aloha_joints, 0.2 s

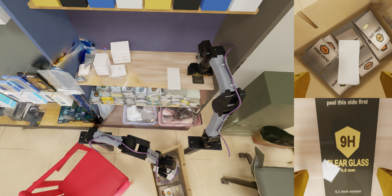R joints 12 110 118 -87 3 12, 382 -287 721, 20 0 -98, -1 -100 0, 88. L joints -105 160 93 6 5 7, -152 -150 290, -21 -44 -88, -92 40 2, 90. Camera -187 8 1464, 46 2 -89, 5 -100 0
[-1.835, 2.796, 1.620, 0.103, 0.082, 0.124, 0.97, 0.207, 1.920, 2.055, -1.513, 0.044, 0.216, 0.94]

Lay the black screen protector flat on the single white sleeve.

[-1.835, 2.800, 1.618, 0.106, 0.078, 0.124, 0.97, 0.195, 1.866, 1.977, -1.421, 0.051, 0.191, 0.95]
